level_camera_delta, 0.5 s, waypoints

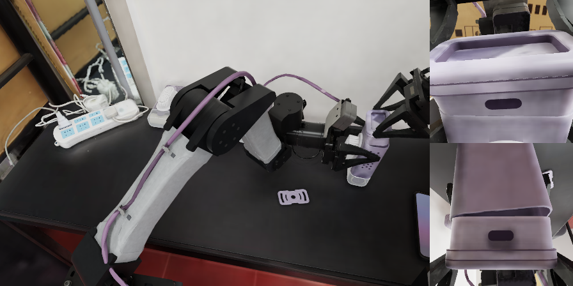R 282 389 375, -60 78 16, -36 -9 -93, 69. L 285 452 370, 94 -8 -33, -34 0 -94, 72. Camera 562, -6 75 65, 100 8 0

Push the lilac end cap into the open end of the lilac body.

R502506499508500507460 L500500500500500500459
